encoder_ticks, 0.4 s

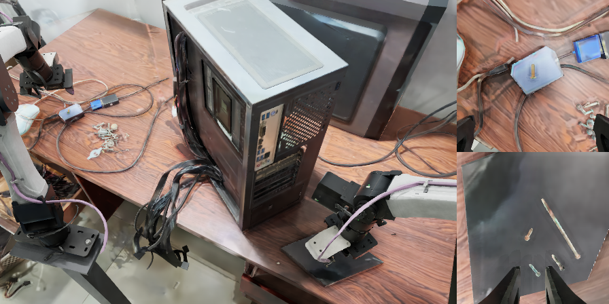R joints 66 101 62 -51 0 -66, 122 -202 54, 0 1 -100, 74 67 1, 18. L joints 27 110 89 -54 0 2, 380 662 128, 23 11 -97, 42 -91 0, 89. Camera -244 -18 827, 60 14 -79, 23 -97 0
2797,3193,2751,1472,2050,1292,18,2350,3299,3064,1431,2052,2068,89

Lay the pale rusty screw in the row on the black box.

2827,3228,2747,1502,2046,1618,18,2350,3299,3064,1431,2052,2068,90
